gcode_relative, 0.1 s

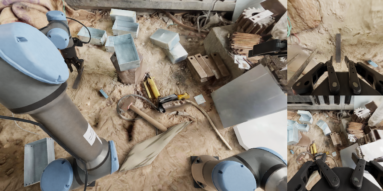R 372 -365 429, 49 1 -87, 0 -100 -1, 87. L 540 436 67, -31 10 -95, -17 -98 -5, 44. Camera 85 9 754, 40 0 -92, 1 -100 0

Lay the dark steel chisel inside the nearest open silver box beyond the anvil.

T2 G91 G1 X-0.1 Y0.3 Z-0.9 A0.0 B0.0 C0.0 S44.4
